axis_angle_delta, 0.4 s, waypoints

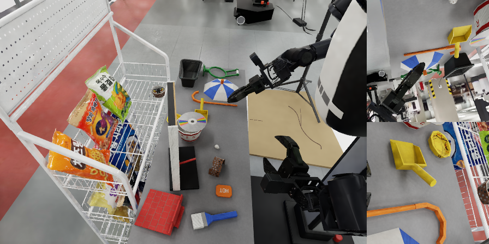R 327 -267 60, 78 14 -61, -5 -96 -28, 20. L 205 44 124, 31 -92 -25, -20 -32 92, 94. Camera 433 588 763, 9 -69 -71, -99 -13 -1

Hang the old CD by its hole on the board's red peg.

right position: 2.2 2.5 0.3; rotation: 0.97 -0.16 -0.17 17.8; gripper: 2.5
left position: 2.2 5.4 1.5; rotation: 0.75 -0.25 0.61 17.3
